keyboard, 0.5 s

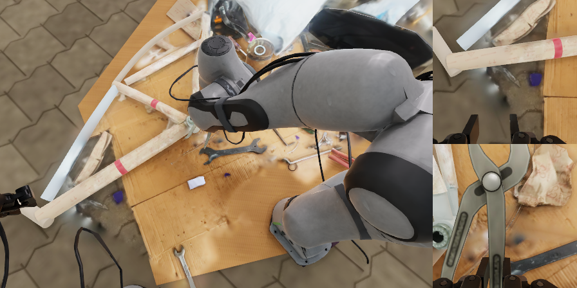R -9 788 404, -2 100 1, 97 2 -24, 16. L -441 588 75, -8 98 16, 89 0 47, 33. Camera 951, 0 93 36, 100 0 0

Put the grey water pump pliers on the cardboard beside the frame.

R> d32 r2 w57 e14 x16
